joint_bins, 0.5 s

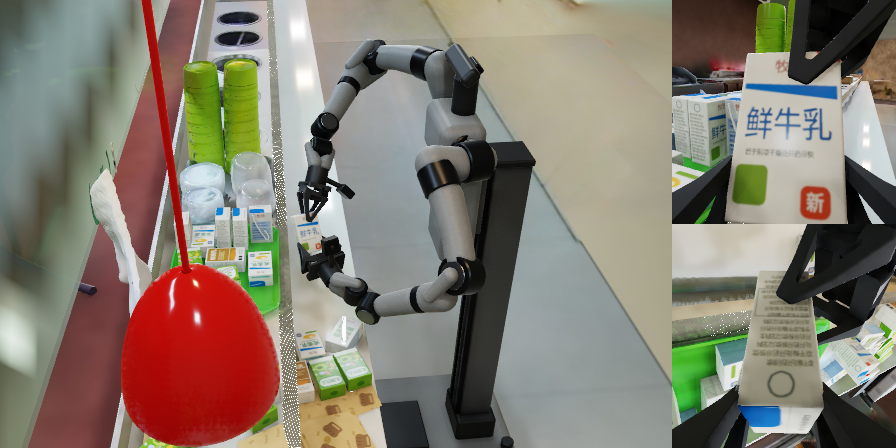R joints -69 55 -81 -119 -56 -22 -25, 377 4 264, 28 54 -79, -23 84 49, 36. L joints -2 56 -46 -104 41 -46 -35, 372 48 211, 38 -89 25, -92 -39 2, 63. Camera 464 1584 1324, -8 -82 -56, -99 10 0

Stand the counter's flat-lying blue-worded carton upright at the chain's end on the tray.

128 128 127 127 127 129 128 0 128 129 128 128 128 127 128 237
